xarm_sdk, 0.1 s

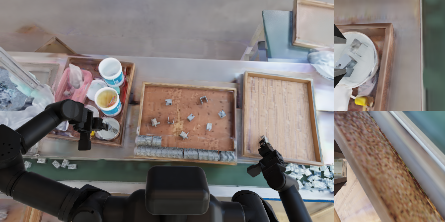R 348 -485 38, 69 -19 -69, 54 78 32, 27. L 365 354 119, 10 -20 -98, -1 98 -20, 37. Camera 47 19 1227, 36 2 -93, 5 -100 0
right.set_servo_cartesian([347.8, -484.9, 38.2, 155.1, 40.0, 128.9])
right.set_gripper_position(216)
left.set_servo_cartesian([364.9, 354.0, 119.1, -168.5, 5.6, -178.2])
left.set_gripper_position(299)

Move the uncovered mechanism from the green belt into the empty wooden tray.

right.set_servo_cartesian([349.0, -484.8, 38.6, 154.8, 40.2, 128.8])
right.set_gripper_position(0)
left.set_servo_cartesian([364.8, 354.1, 119.0, -168.5, 5.7, -178.2])
left.set_gripper_position(303)
